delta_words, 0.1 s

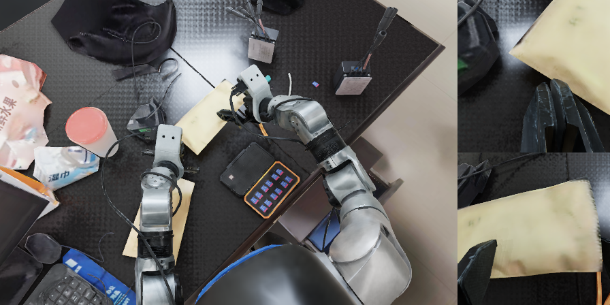R 8 666 378, -67 59 44, 68 25 69, 81. L -114 695 287, 12 61 78, 99 0 -15, 0. Camera 722, 0 93 36, 100 0 0

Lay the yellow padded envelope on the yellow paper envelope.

R left 12 up 2 near 23 tipnear 2 ccw 1 tipleft 1 open 1 L right 12 up 21 near 6 tipaway 2 cw 2
